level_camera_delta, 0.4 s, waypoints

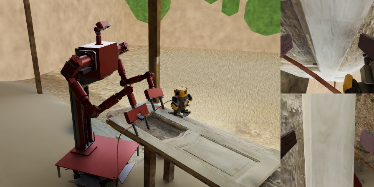R 17 801 1466, 32 93 -18, -75 13 -64, 94. L 151 802 1840, 29 81 -51, 76 14 64, 94. Camera 879, 0 34 94, 100 0 0

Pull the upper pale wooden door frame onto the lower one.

R505515504500500501500 L495515499502501499500
